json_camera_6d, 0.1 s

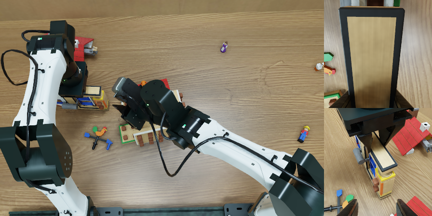R -115 -18 747, -78 -22 59, 46 -83 30, 33. L -249 -55 832, -2 32 95, 3 -95 32, 31. Camera 906, 0 -34 -94
{"right": {"position": [-0.115, -0.018, 0.747], "rotation": [-0.423, -0.508, -0.750, 0.463, -0.833, 0.303], "gripper": 0.033}, "left": {"position": [-0.249, -0.055, 0.832], "rotation": [-0.999, -0.038, -0.008, 0.033, -0.946, 0.323], "gripper": 0.031}}

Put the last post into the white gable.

{"right": {"position": [-0.115, -0.018, 0.747], "rotation": [-0.423, -0.508, -0.750, 0.463, -0.833, 0.302], "gripper": 0.033}, "left": {"position": [-0.245, -0.050, 0.841], "rotation": [-0.999, -0.038, -0.002, 0.035, -0.935, 0.352], "gripper": 0.000}}
